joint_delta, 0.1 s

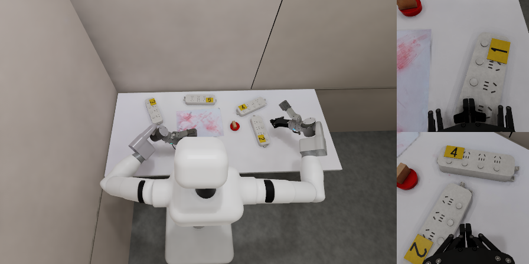R joints 12 64 -9 -75 26 24 59, 488 -427 103, 54 45 -71, 64 -76 0, 0. L joints -22 47 42 -105 -9 23 -57, 346 37 46, 3 -70 -71, -100 -5 0, 0. Camera -179 31 1250, 46 -1 -89, -1 -100 1

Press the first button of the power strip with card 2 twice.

L496501496495497504498500
